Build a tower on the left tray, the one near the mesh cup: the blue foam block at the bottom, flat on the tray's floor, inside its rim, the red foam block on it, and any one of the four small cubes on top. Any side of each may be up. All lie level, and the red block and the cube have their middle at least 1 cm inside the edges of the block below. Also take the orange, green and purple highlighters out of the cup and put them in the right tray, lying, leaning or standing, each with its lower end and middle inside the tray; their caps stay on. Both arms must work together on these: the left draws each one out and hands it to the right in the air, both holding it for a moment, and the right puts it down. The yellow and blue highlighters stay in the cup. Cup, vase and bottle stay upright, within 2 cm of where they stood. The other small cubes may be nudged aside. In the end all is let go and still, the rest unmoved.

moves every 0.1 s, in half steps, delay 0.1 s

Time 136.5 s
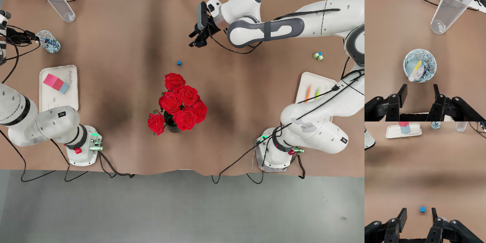C577 R510723408436577500501500600050e646639347 L298741425520588542597475506052e349618322

L492506519510560515500
L490508519509560514500
L490508519509560514500
L490508519509558514500
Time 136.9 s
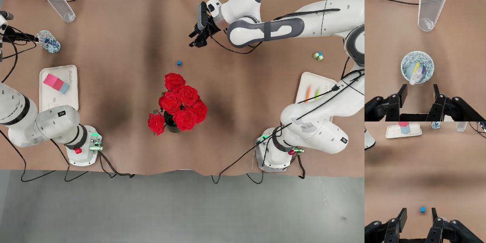C577 R510723408436577500501500600050e646639347 L297740425523588541596485478052e347618323

L490508519510558515500
L491508518510558515500
L491508518509558514500
L490508515509558514500
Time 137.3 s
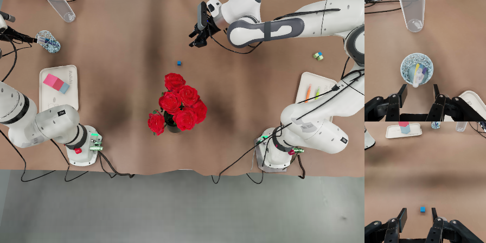C577 R510723408436577500501500600050e646639347 L296740426525589539588496453052e346619324

L492508516506548510500
L492508516505540507500
L495510513503528504500
L498510512501518498500
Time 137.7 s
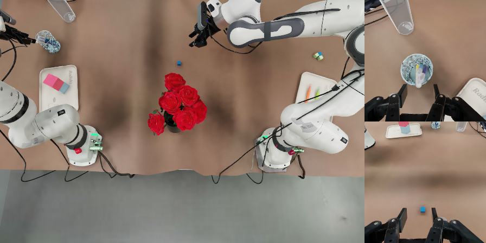C577 R510723408436577500501500600050e646639347 L295740427526589537578504437052e345619325

L501510512499512497500
L501510512500508496500
L499510511500508496500
L499510511500508496500
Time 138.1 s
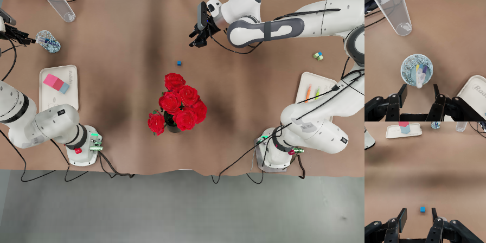C577 R510723408436577500501500600050e646639347 L295740427526589536576504435052e345620326

L499510511500506496500
L497508510
L500504509
L502500505
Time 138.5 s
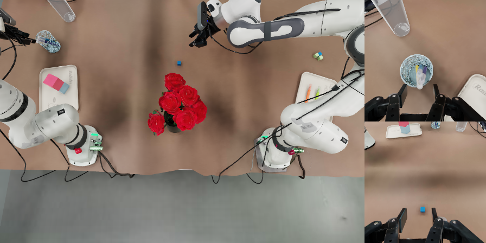C577 R510723408436577500501500600050e646639347 L295741428529589535574502433052e343621328

L504496502
L503496499
L504496497
L502496496
L504496497
L504496497
L504496497
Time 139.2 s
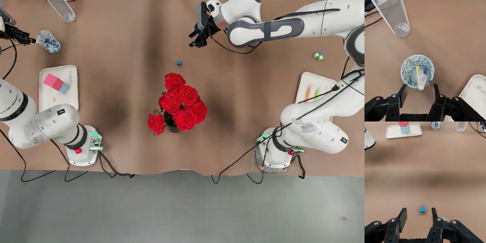C577 R510723408436577500501500600050e646639347 L295741428529589535574502433052e343621328

L504496497
L502496496
L502498496
L502498496
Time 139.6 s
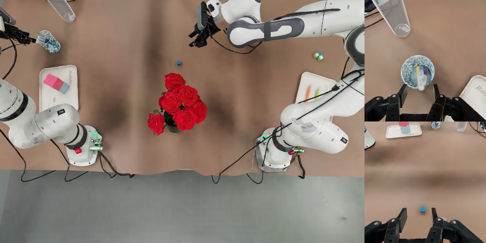C577 R510723408436577500501500600050e646639347 L295741429529589536574503433052e343621328

L503500495
L502500496
hold
hold
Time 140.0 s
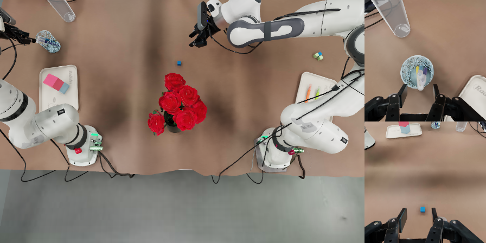C577 R510723408436577500501500600050e646639347 L295741428529589536574502433052e343621328

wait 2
L502514505
L506526510
L508536515
L508542520
L504542522
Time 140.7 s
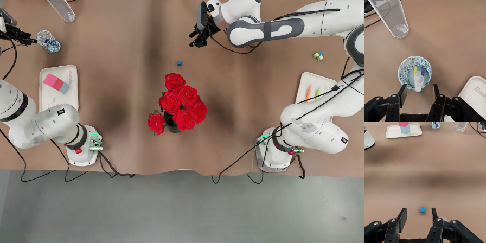C577 R510723408436577500500500600050e646639347 L297743428531588535574501433052e343621328

L497538523
L495534522499498506500
L492532523499498506500
L491530525499498506500
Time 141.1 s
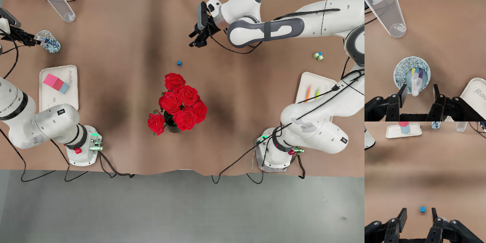C577 R510723408436577500500500600050e646639347 L298746429531588535574501432052e343622330

L493532526
L492528528
L491524525
L490520524
